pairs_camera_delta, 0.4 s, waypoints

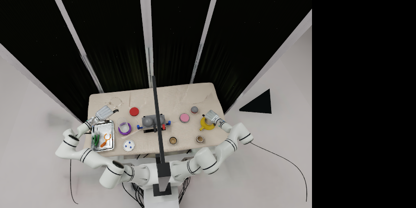R 440 137 1404, 2 51 86, -66 -64 39, 100, tips -23 65 142, -31 150 149, -43 76 115, -55 77 96, -72 81 90. L -316 88 1246, 41 32 85, 69 -72 -6, 90, tips 15 69 140, 28 143 154, 28 82 89, 43 83 79, 60 85 70. Camera 1340, -2 -51 -86

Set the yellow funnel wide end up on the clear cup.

R: position x=+1 y=+3 z=+5 rotation rx=-0.1 ry=+0.1 rz=+0.1 grip=-35 thumb thumb_x=+1 thumb_y=+8 thumb_z=-5 index index_x=-1 index_y=-9 index_z=+2 | L: position x=-1 y=+0 z=+0 rotation rx=+0.1 ry=-0.1 rz=-0.1 grip=+5 thumb thumb_x=+0 thumb_y=+1 thumb_z=-1 index index_x=+0 index_y=-1 index_z=+0
